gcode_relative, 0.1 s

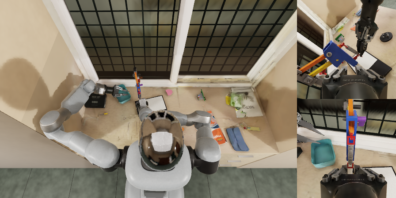R 500 114 181, 75 17 -64, 22 -98 -1, 16. L 528 203 240, 15 -85 -50, -76 23 -61, 22. Camera -151 26 1309, 50 2 -86, 0 -100 -2

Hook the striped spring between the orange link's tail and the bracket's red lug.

T1 G91 G1 X1.1 Y0.5 Z1.0 A0.0 B-0.7 C0.0 S0.0
T2 G91 G1 X0.0 Y0.0 Z0.0 A0.0 B0.0 C0.0 S22.4
